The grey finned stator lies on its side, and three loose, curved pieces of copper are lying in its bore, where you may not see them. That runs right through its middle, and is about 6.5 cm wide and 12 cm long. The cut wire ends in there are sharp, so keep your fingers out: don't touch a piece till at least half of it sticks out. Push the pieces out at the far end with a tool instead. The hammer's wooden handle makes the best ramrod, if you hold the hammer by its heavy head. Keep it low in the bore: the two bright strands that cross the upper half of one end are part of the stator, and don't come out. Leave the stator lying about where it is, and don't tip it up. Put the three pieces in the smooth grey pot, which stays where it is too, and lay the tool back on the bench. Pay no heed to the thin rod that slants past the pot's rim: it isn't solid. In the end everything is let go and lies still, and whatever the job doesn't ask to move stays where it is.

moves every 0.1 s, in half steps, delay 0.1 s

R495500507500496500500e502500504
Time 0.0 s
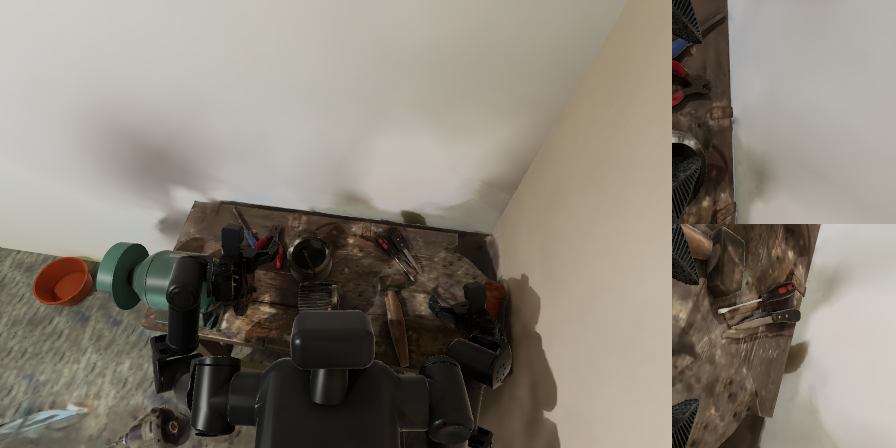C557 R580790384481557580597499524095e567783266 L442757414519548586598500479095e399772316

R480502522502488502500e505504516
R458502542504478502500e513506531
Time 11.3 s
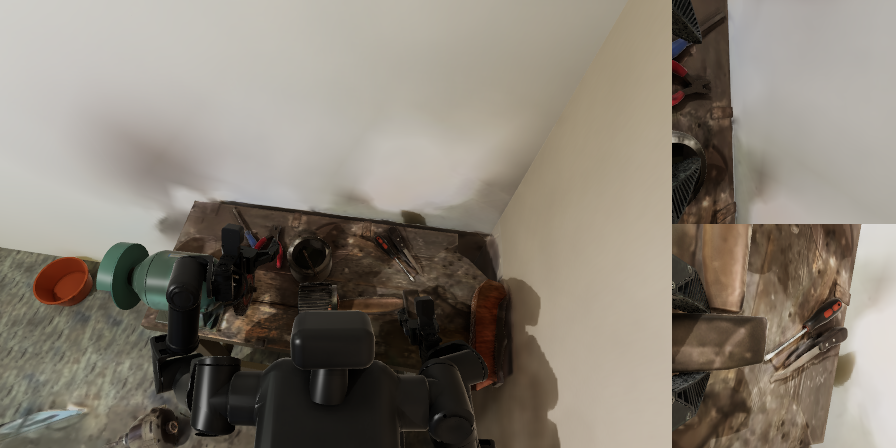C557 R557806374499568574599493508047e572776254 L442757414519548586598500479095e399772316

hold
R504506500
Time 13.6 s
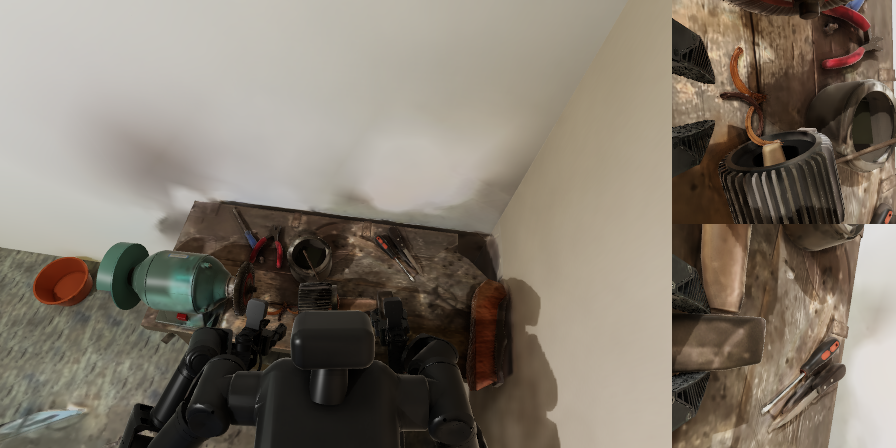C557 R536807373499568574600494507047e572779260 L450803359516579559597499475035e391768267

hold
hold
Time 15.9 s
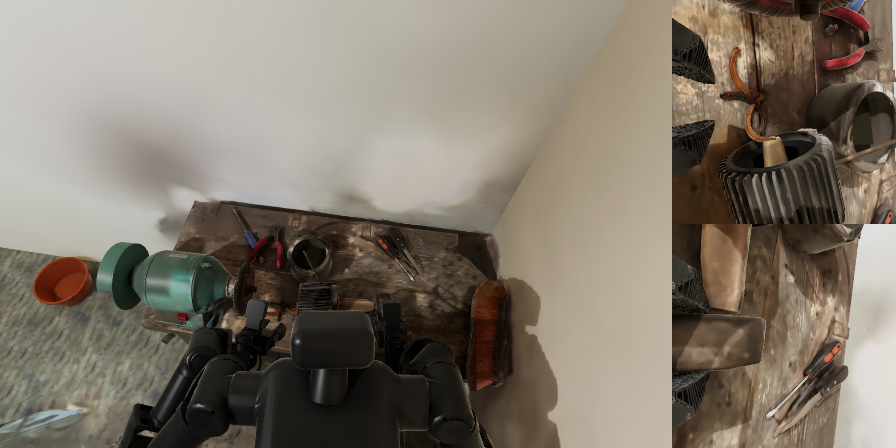C557 R536808371499568574600498503047e576777257 L450803359516579559597499475035e390767267

R612522431491530511490e477434386
R623518422490530505490e477418386
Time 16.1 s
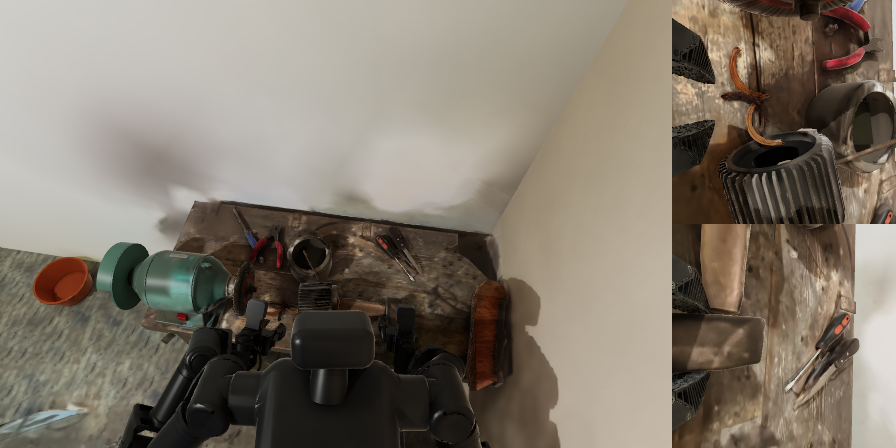C557 R545810367502569572600504493047e574771247 L450803359516579559597499475035e390767267

R617510419490524499490e481414401
R594502429494518497490e483422423
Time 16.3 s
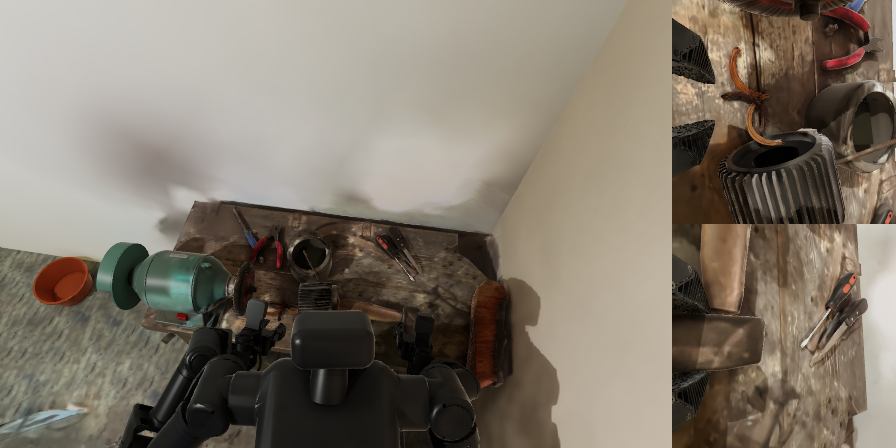C557 R557811360508571570599505484047e572764237 L450803359516579559597499475035e390767267

R560498452495510494490e487444449
R522500474e494474478
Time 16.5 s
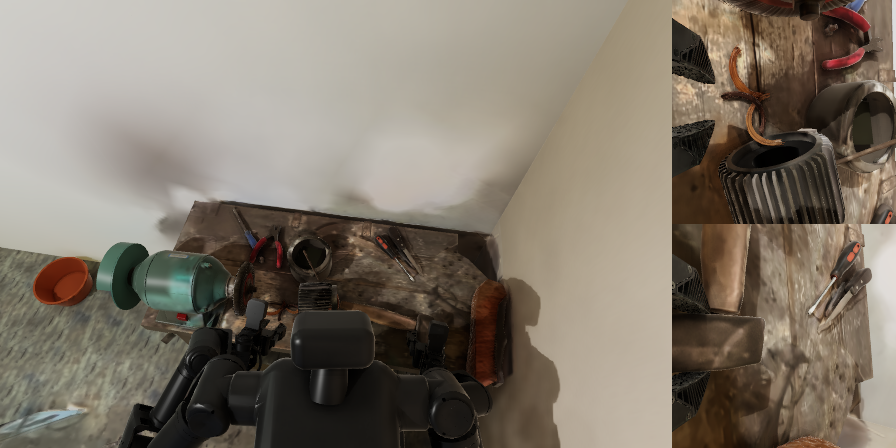C557 R566811354513572568598503478047e571757230 L450803359516579559597499475035e390767267

R501498494
R498496500
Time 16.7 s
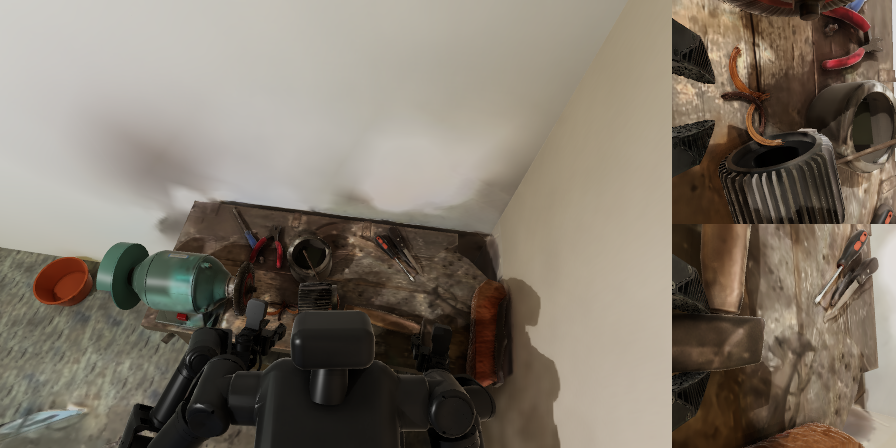C557 R568811352515573567597501477047e570755229 L450803359516579559597499475035e390767267

hold
hold
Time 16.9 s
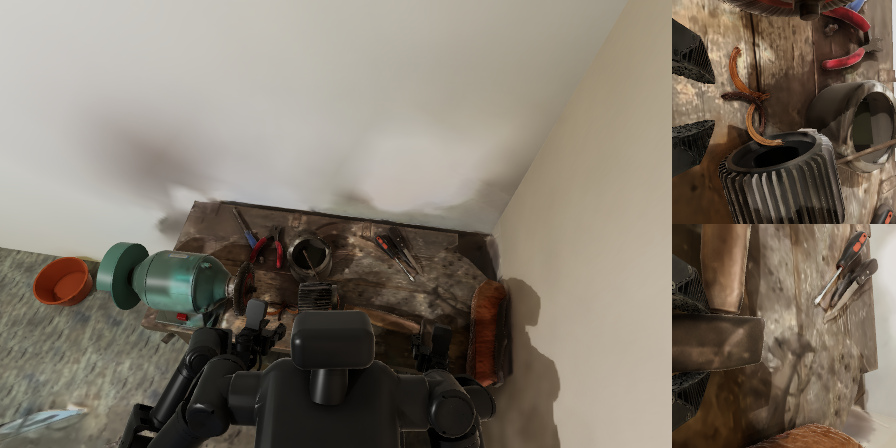C557 R568811352514573567597502478047e570755228 L450803359516579559597499475035e390767267

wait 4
R506520501506500497490
R514540503510500495490
R505552488e544468494
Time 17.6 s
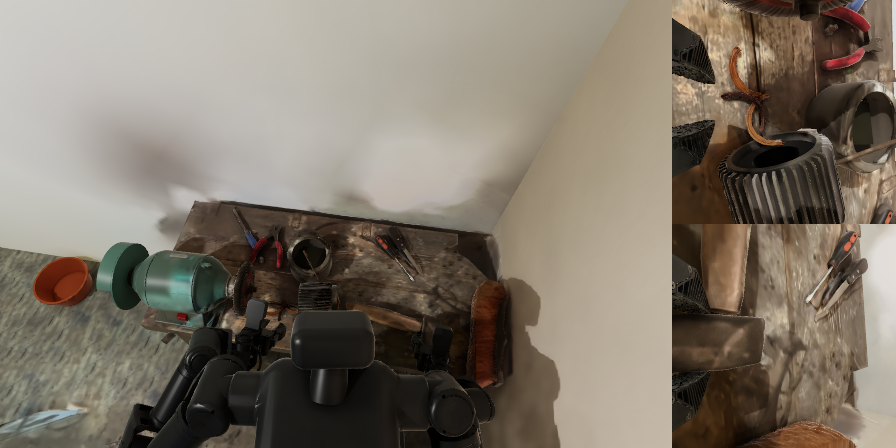C557 R569812354516569571597501477047e571753227 L450803359516579559597499475035e390767267

R495548484e549478506
R498522496500498498517
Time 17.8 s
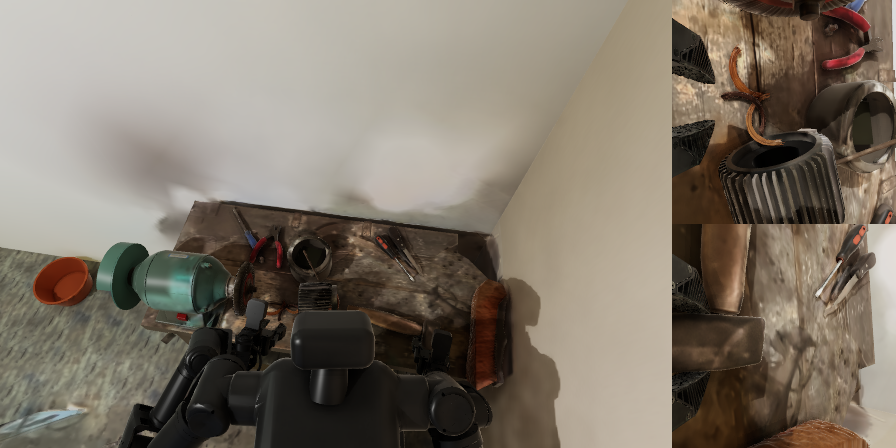C557 R570817352516569570597501477047e575750227 L450803359516579559597499475035e390767267

R500510496500500498517
R500506496498500500516
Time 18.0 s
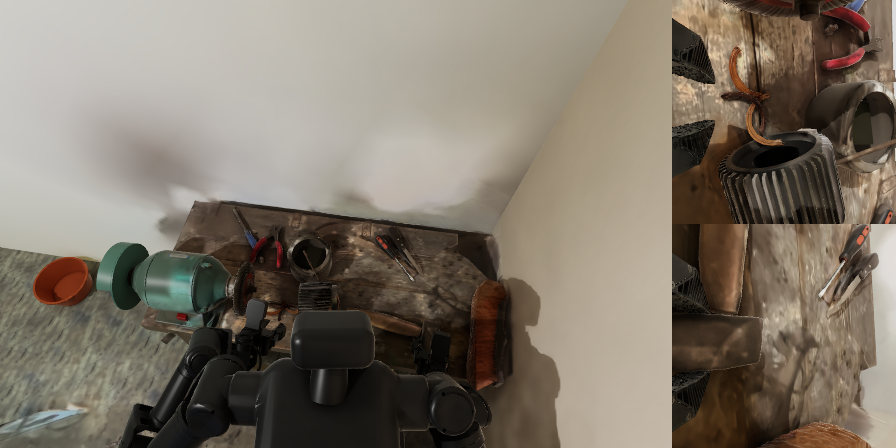C557 R570817353516568572597501477052e577749227 L450803359516579559597499475035e390767267

R499520486494498501508
R501518488494500499500
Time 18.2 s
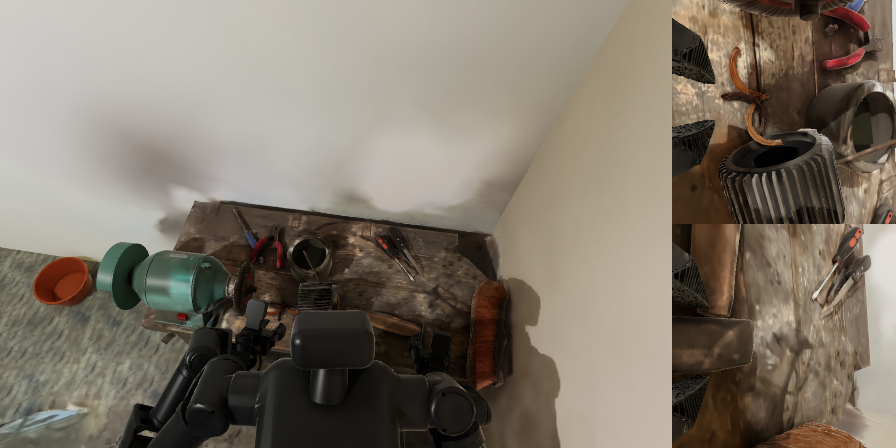C557 R569816354516567572597501477063e577749227 L450803359516579559597499475035e390767267

R503520484494500499500
R499512492
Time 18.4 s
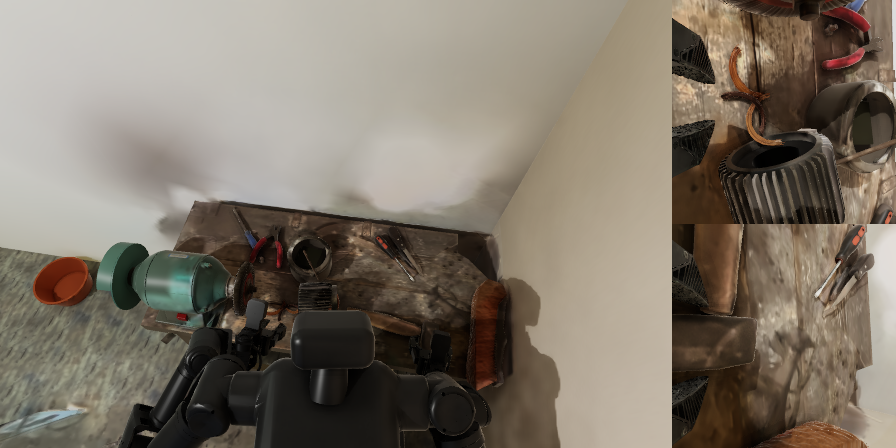C557 R570817353517568571597501477064e577749227 L450803359516579559597499475035e390767267

R501508492
R500468496
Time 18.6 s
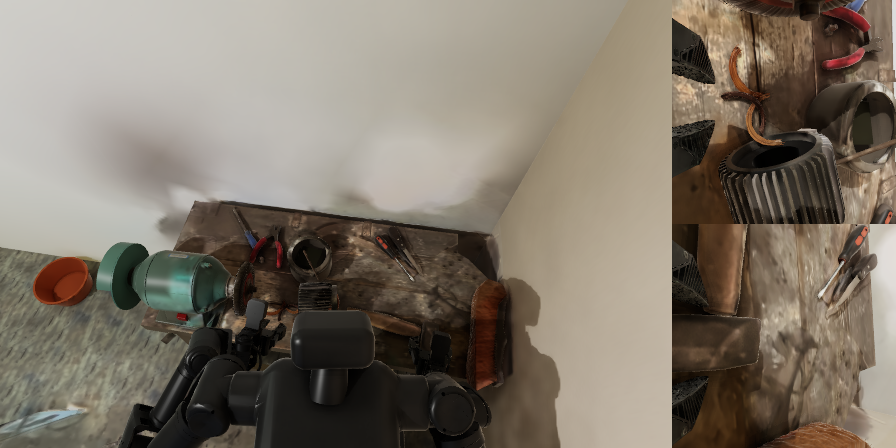C557 R569818352516568571597501477064e577749227 L450803359516579559597499475035e390767267

R500430498
R502444504e518486500
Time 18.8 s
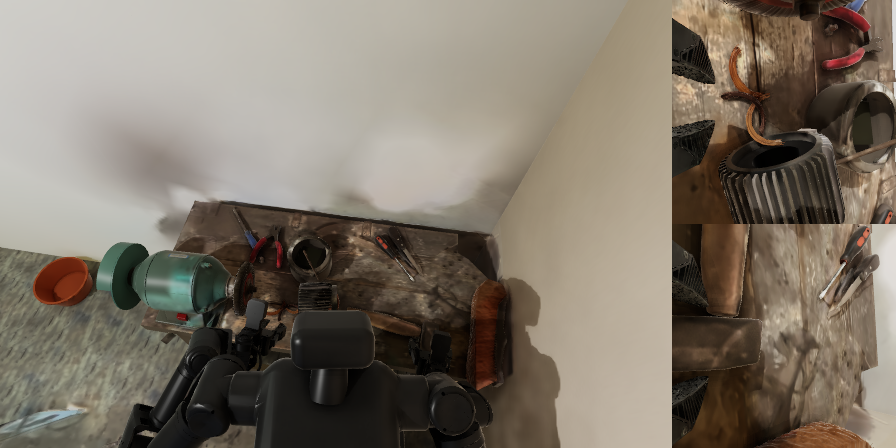C557 R569814352516570570597501477064e577748227 L450803359516579559597499475035e390767267

R506480503e520490502
hold
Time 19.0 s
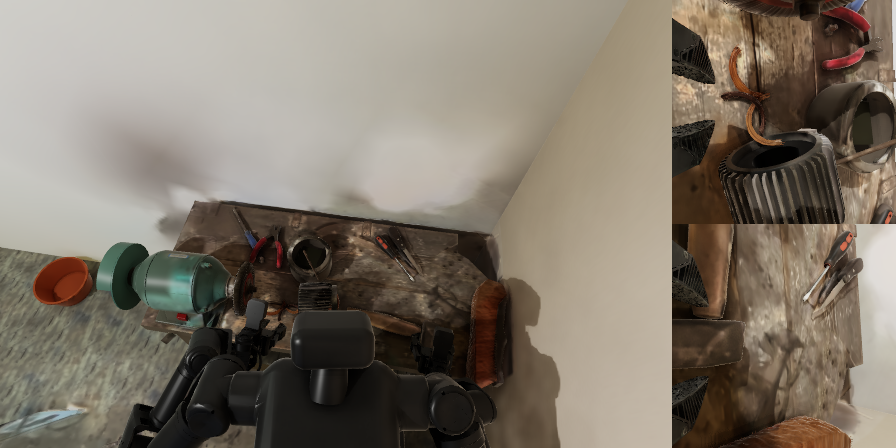C557 R569809352516569571597501477064e579747227 L450803359516579559597499475035e390767267

hold
hold
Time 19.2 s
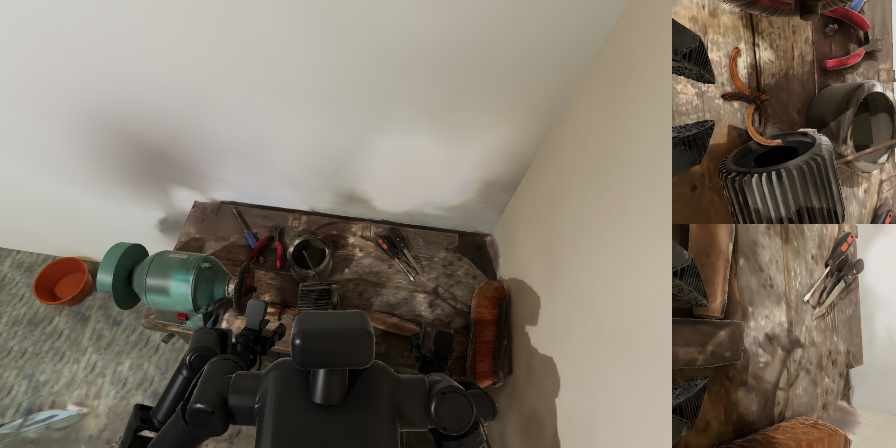C557 R569809352516569571597500477064e580747227 L450803359516579559597499475035e391768267

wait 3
L501514514502490500500
L500528526504480500500
L508550539504476498495
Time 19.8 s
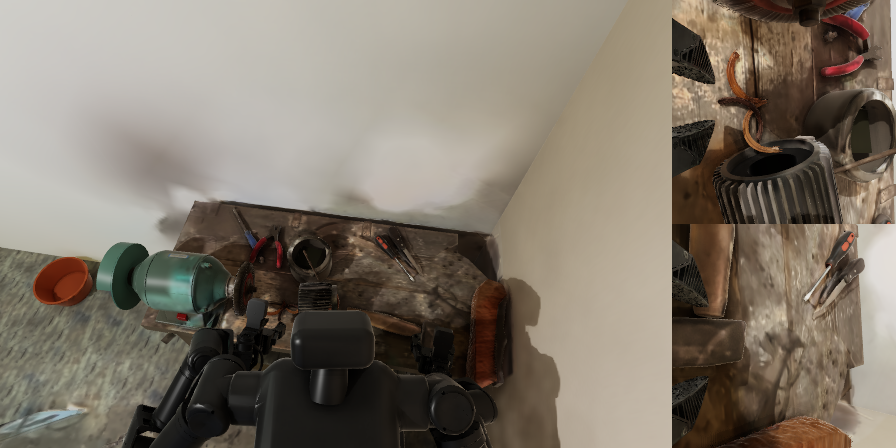C557 R570809352516569571597500477064e580747227 L449804361512578561598501480035e393769267

L509566551504474496495
L512566541502484496500
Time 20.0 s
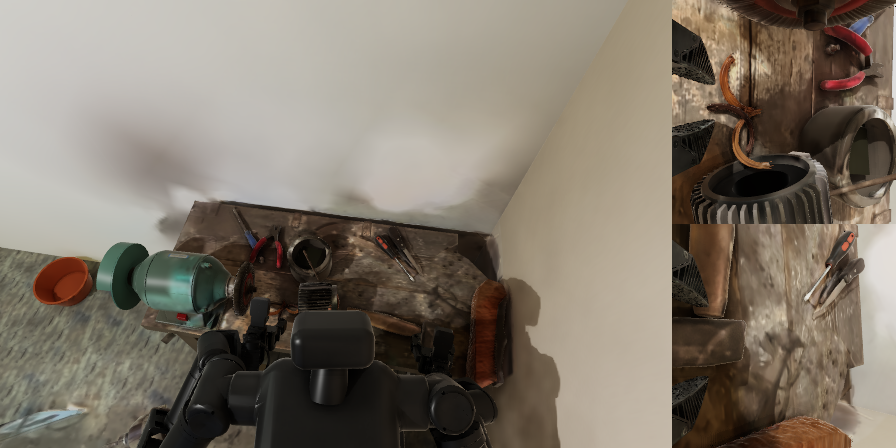C557 R570809352516569571597500477064e580747227 L448810367506577564599502490033e399773265

L511558529
L505542516e491498509
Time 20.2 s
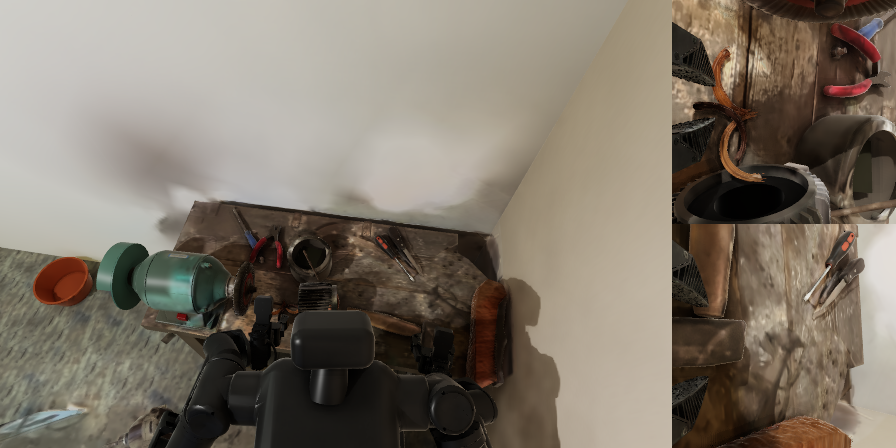C557 R570809352516569571597500477064e580747227 L449816371504576565600500494031e403775265

L503528506e486494503
L504516500498502500470
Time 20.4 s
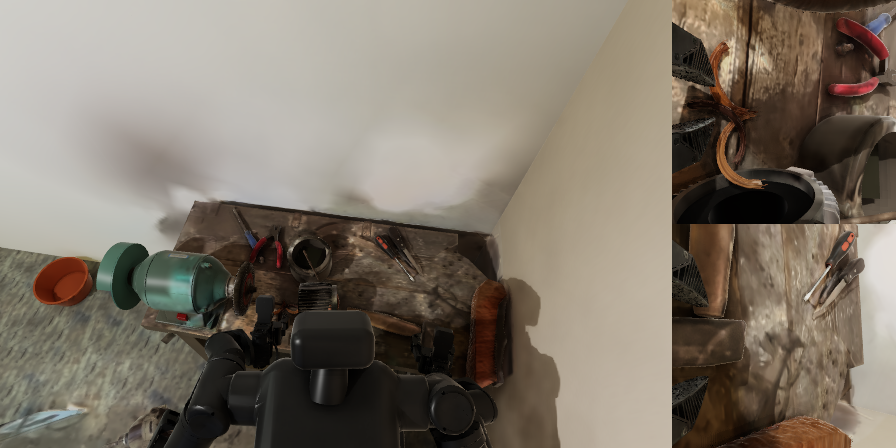C557 R570809352516569571597500477064e580747227 L449820372504576565600500494031e402775266

L504508496498500498470
L502502498500500500479
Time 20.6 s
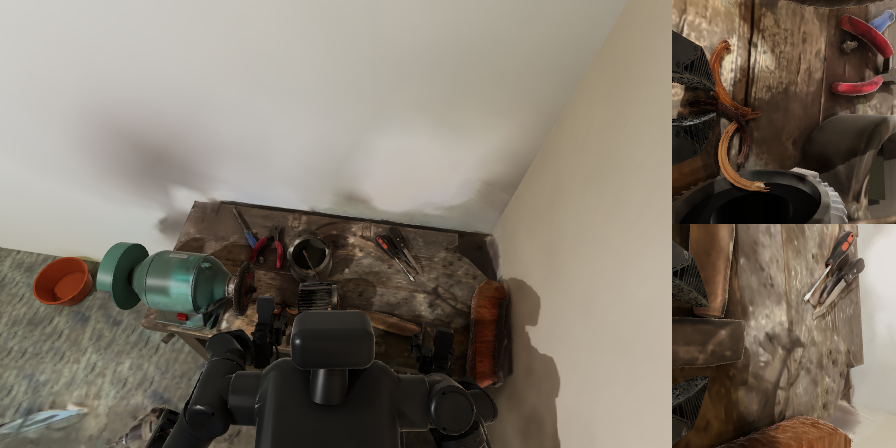C557 R570809352516569571597500477064e580747227 L449821372504577564600500494008e401775266

L502502500500500500493
L502500500500500500493
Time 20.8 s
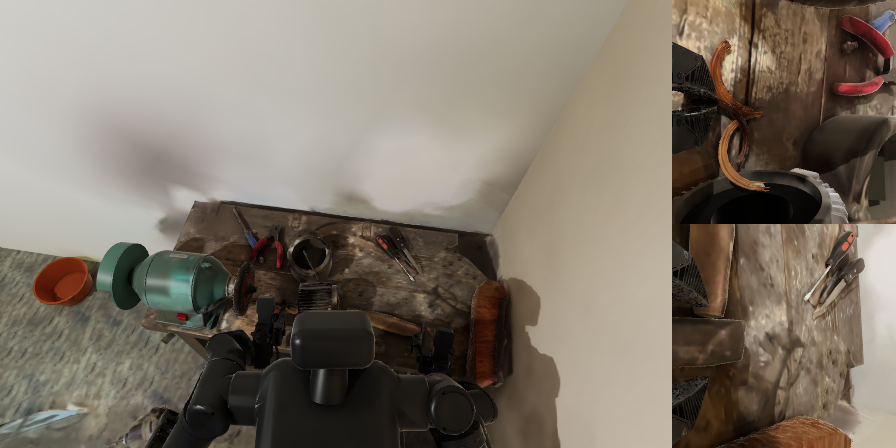C557 R570809352516569571597500477064e580747227 L449821372504576564600500494008e401775266

L502500498500500498493
L488484499
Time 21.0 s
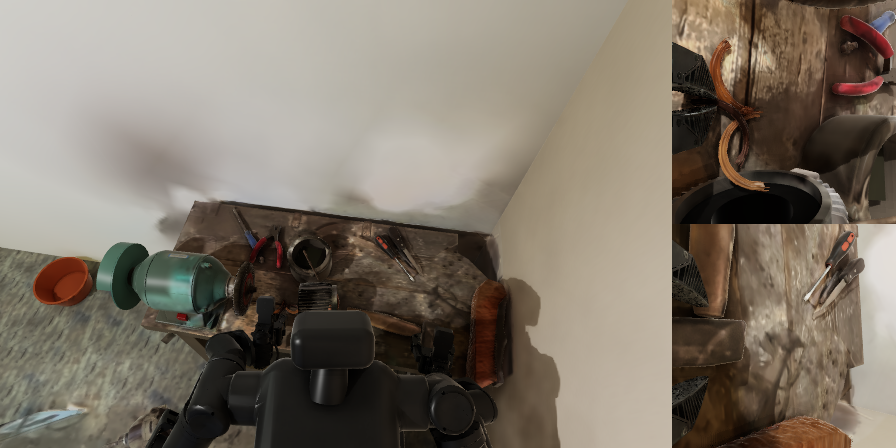C557 R570809352516569571597500477064e580747227 L449821372504576564600500494008e401775266

L472466501
L457448508502494502493
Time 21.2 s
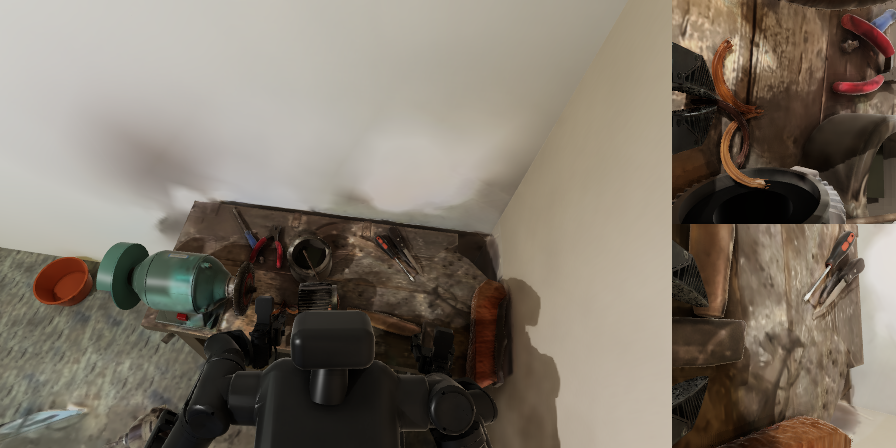C557 R570809352516569571597500477064e580747227 L448819371505577564600498494008e401774266

L455440510502490502493
L471460513502492502493
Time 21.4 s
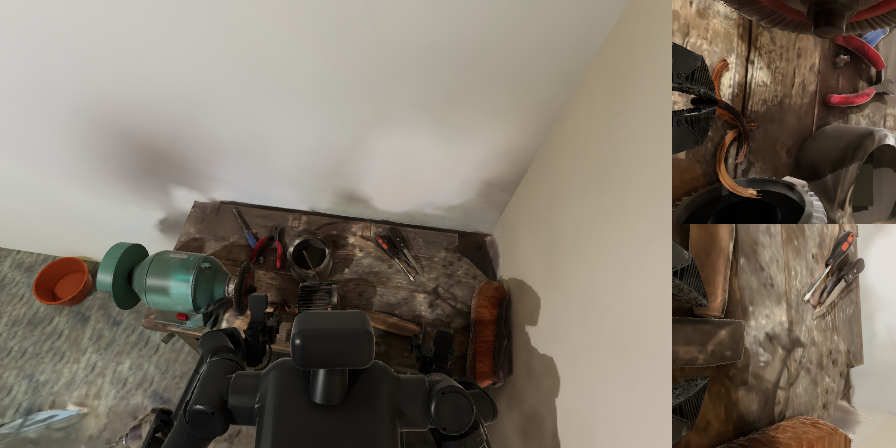C557 R570809352516569571597500477064e580747227 L443813371503577563600499497008e400774267

L487482511
L498496504
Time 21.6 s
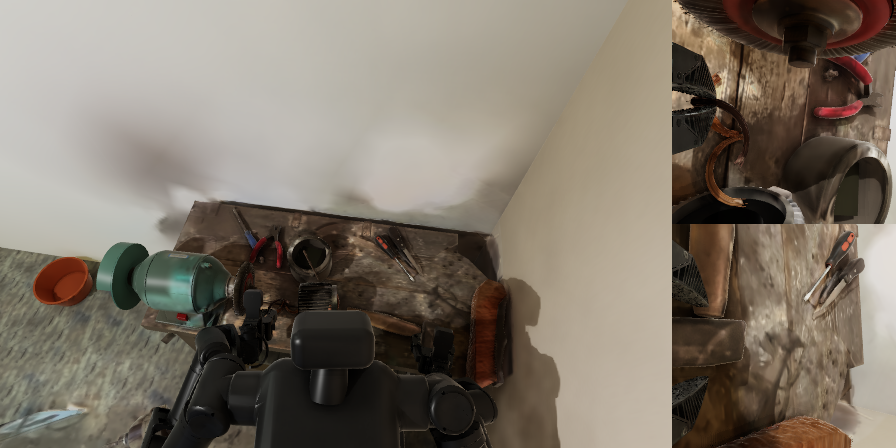C557 R570809352516569571597500477064e580747227 L442811372501577564600500498008e400775268

L498498502
hold
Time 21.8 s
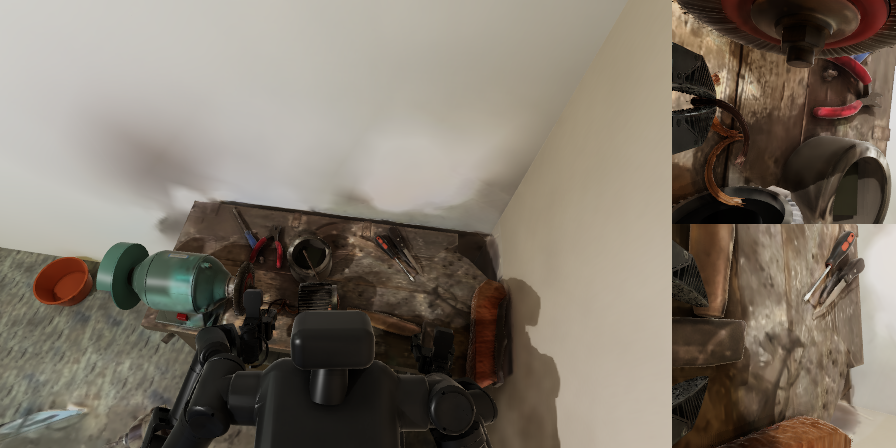C557 R570809352516569571597500477064e580747227 L442811373501577564600500498008e400775268

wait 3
L502474498502504500493
L504450496504508498493
L502410504508514497493
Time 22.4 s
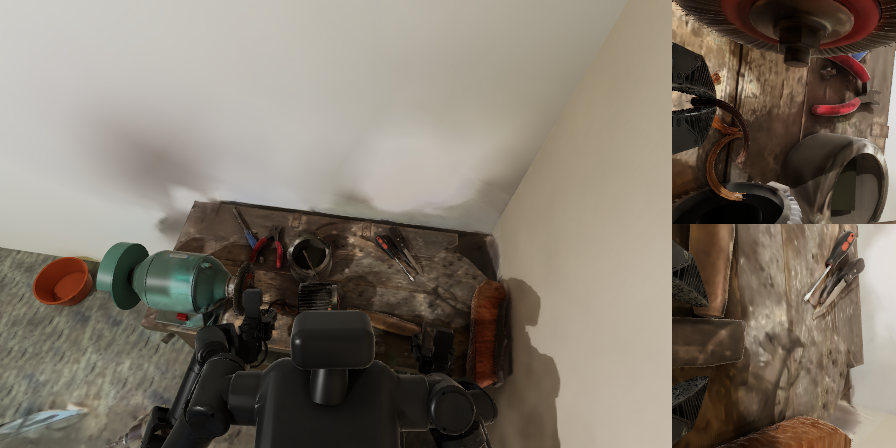C557 R570809352516569571597500477064e580747227 L443808372504577564600498496008e398774269

L503386506510518497493
L501386530506522499493
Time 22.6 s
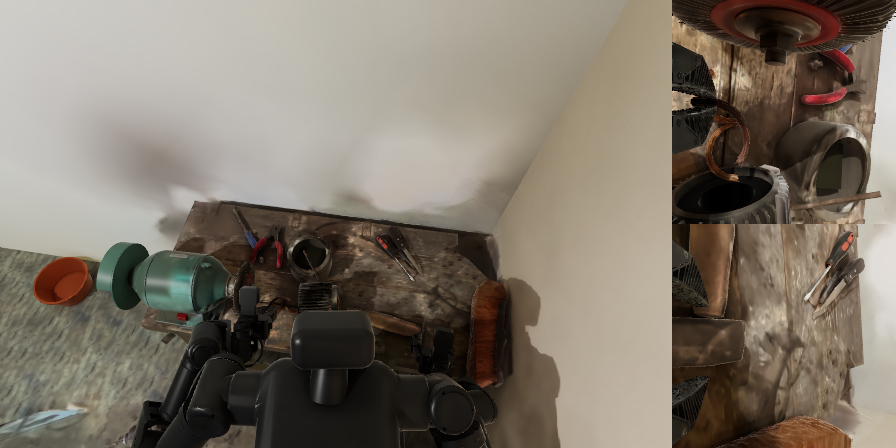C557 R570809352516569571597500477064e580747227 L444795371511575565599496488008e391770275

L504400546496526502493
L506430566492522505493e397372642
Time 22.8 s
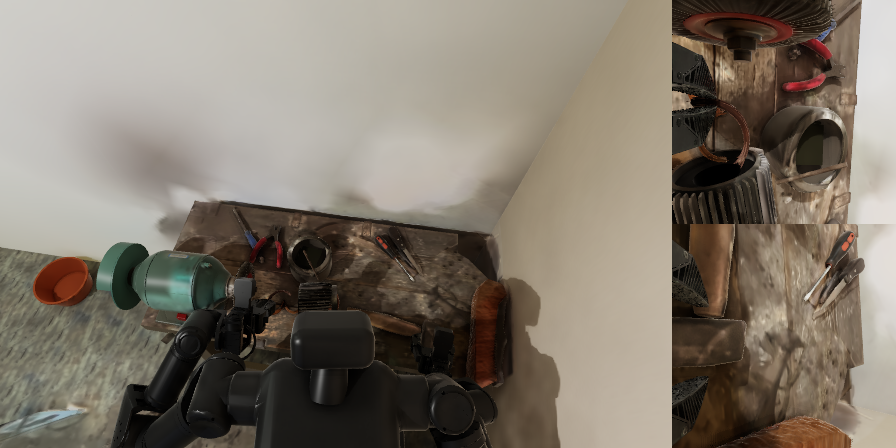C557 R570809352516569571597500477064e580747227 L446788373517576563598494481008e384764283

L511456573490520505493e428370629
L519482573486518505493
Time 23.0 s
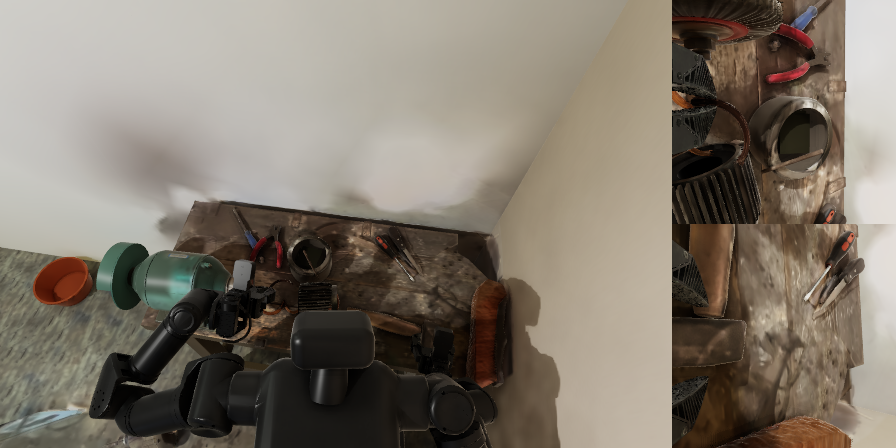C557 R570809352516569571597500477064e580747227 L447782379522578559596494473008e375752297

L521488580487516507493
L534500587485516507493
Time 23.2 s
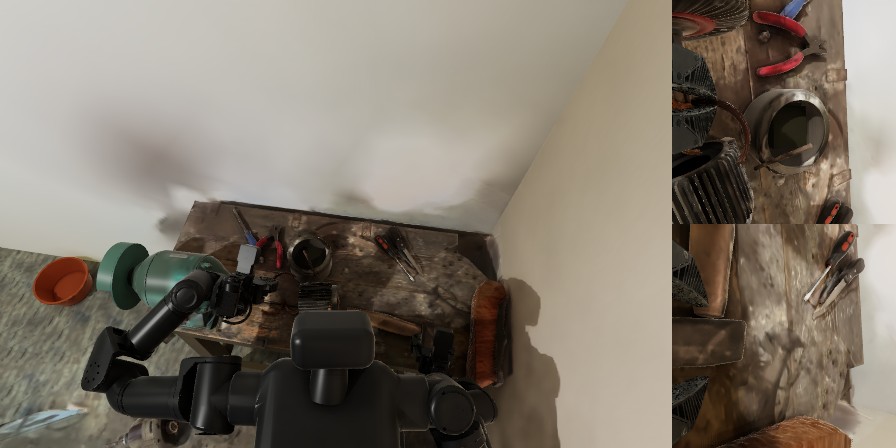C557 R570809352516569571597500477064e580747227 L449781386524582552594494467008e373745310

L547510594482516506493
L559522597481504510493e583484637
